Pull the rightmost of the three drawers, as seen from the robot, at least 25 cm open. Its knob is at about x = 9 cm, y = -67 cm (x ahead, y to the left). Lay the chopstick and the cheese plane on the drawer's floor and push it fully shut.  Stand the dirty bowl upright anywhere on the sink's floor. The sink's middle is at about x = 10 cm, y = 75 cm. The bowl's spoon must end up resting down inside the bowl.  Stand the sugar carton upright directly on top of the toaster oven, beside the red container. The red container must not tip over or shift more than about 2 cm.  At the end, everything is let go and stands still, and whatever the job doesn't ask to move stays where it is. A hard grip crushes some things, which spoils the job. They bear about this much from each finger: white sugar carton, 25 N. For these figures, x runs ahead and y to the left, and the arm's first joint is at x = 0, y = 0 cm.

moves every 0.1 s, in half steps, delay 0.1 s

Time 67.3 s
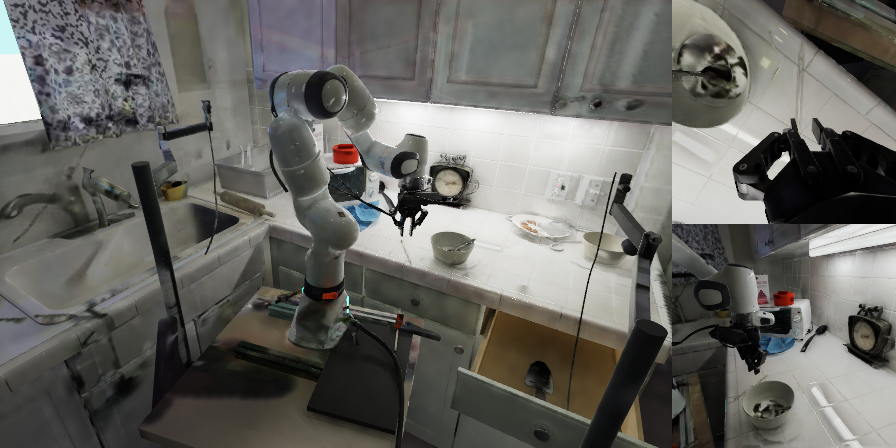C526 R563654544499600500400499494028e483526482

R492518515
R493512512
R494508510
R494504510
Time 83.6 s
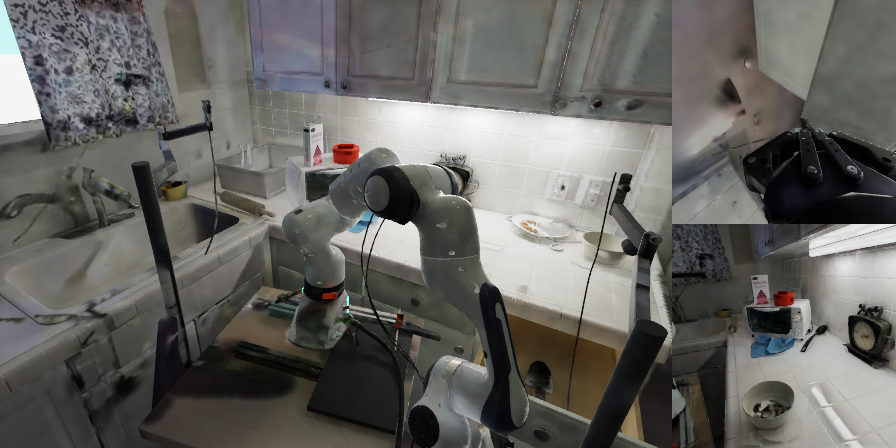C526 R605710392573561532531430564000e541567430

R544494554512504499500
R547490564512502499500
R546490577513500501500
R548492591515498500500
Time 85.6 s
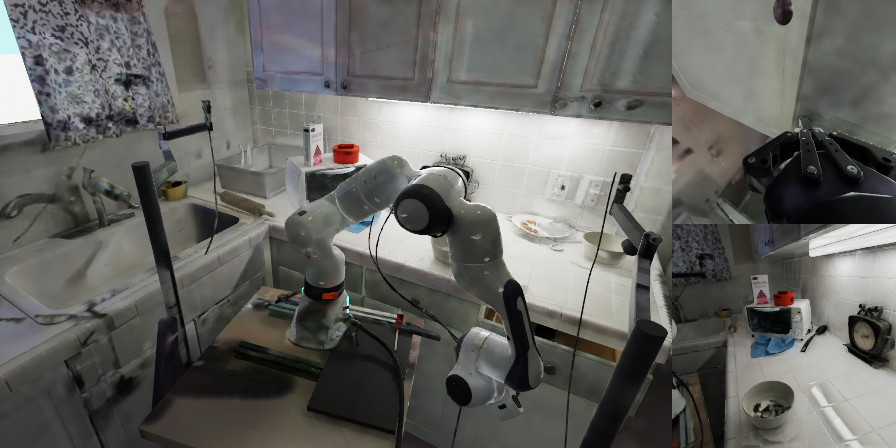C526 R641711447577539550517411542000e555575440

R553492604511494501500
R542492584509496502500
R535492573507496502500
R529492560505496503500
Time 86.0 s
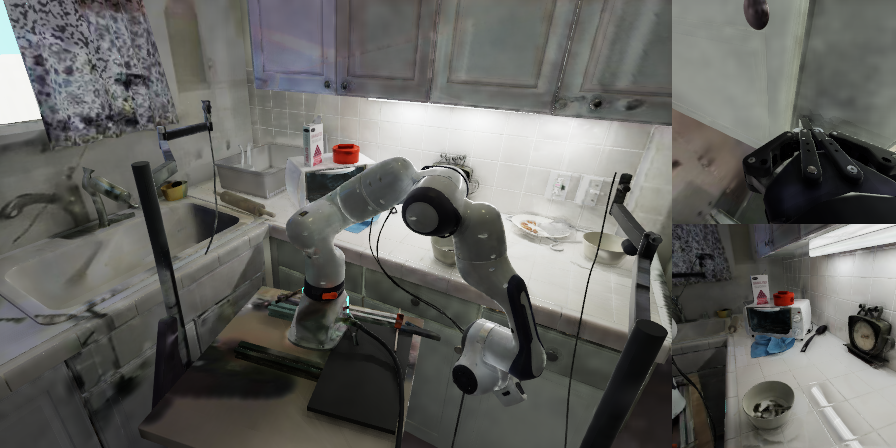C526 R647711458577536552516410540000e557576444

R525494553
R522496548
R521496546
R518496543
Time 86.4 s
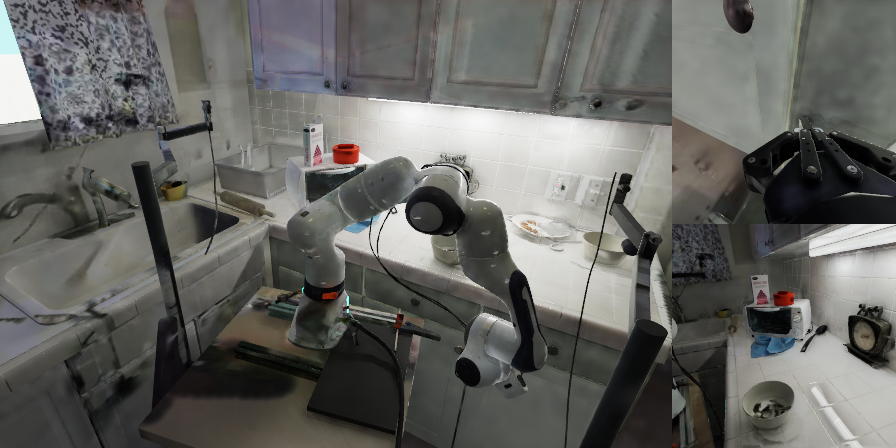C526 R649711461577537552516410540000e558576445

R517496541
R518494543
R522494548
R523494552
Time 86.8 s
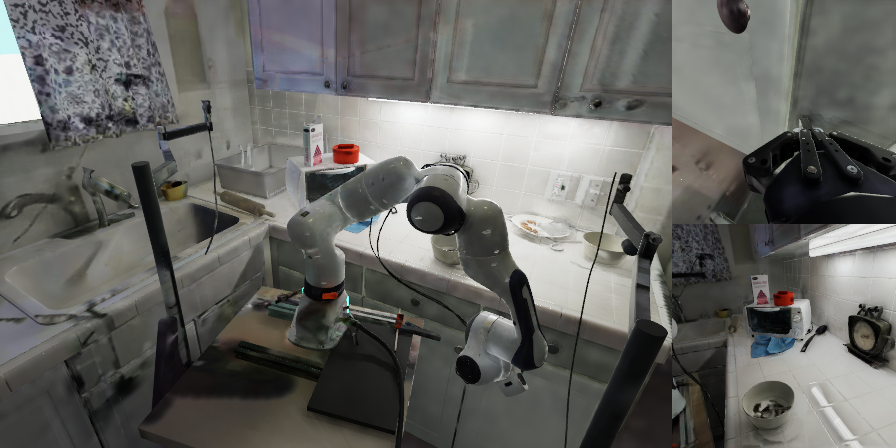C526 R650711462578537551517410539000e559576446

R521494552502494501500
R521492552504494501500
R519492553504492501500
R519492553504492499500
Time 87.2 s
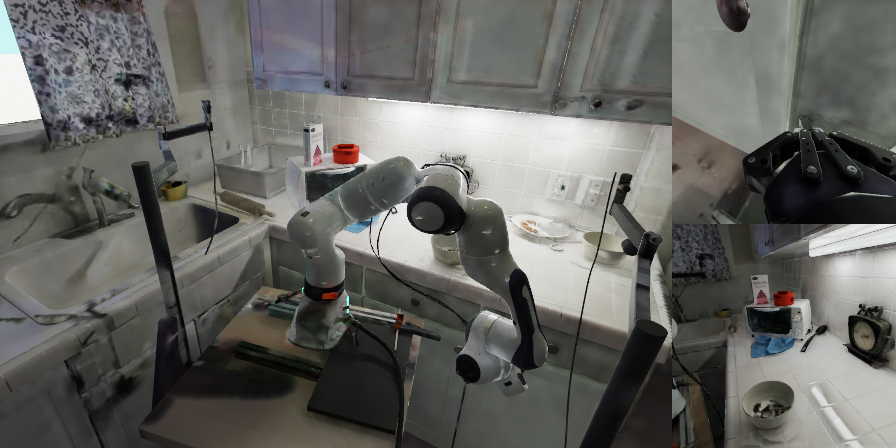C526 R650711461578538550518410540000e559576446

R519492553504492499500
R519492553504492499500
R519492553504492499500
R519492553504492499500
R509496526502496499500
R500500500500500500500
R475482484499498498500
R450464470501496496500
R423432463500488492500
R403400463500480485500
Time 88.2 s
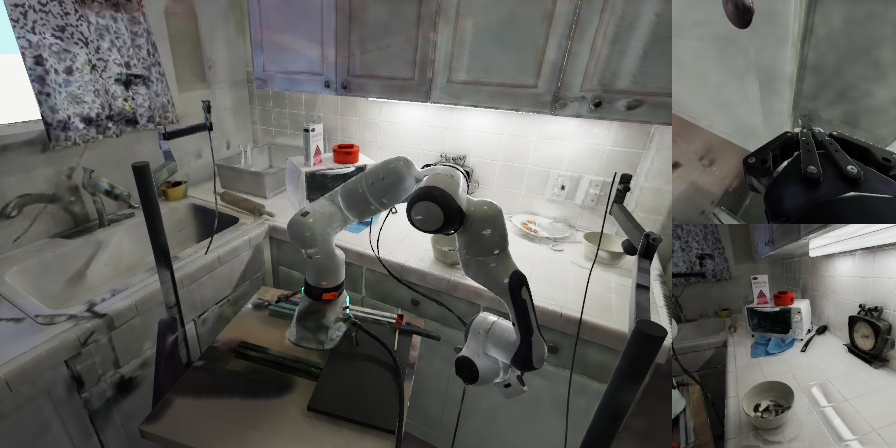C526 R646709457578536551516410540000e556573445

R394364475497470480500
R417382492498474484500
R417370506495470483500
R421360530493464481500
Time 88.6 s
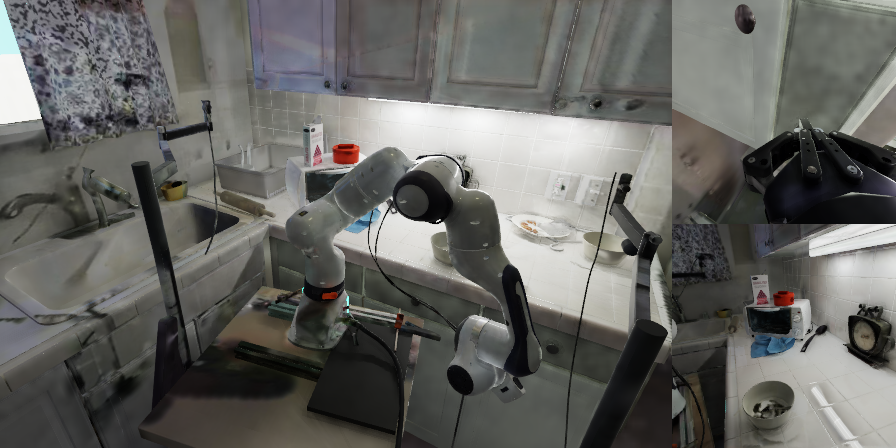C526 R636694452575530559502410543000e550564443

R417344546488456478500
R434376539491466484500
R437370549488466485500
R435364559485464481500
